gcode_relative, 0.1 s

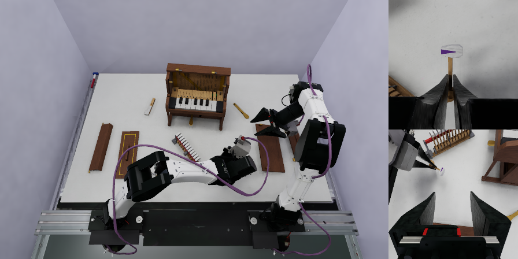R 328 -236 172, -11 62 -78, 99 10 -5, 59. L 246 -111 67, 81 -14 -57, -38 -86 -33, 5. Camera -159 19 971, 51 -1 -86, 1 -100 1

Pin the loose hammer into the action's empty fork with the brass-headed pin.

T1 G91 G1 X5.2 Y6.9 Z6.5 A2.6 B1.7 C-2.1 S58.6
T2 G91 G1 X5.9 Y2.4 Z3.6 A0.9 B-2.3 C-1.2 S0.0
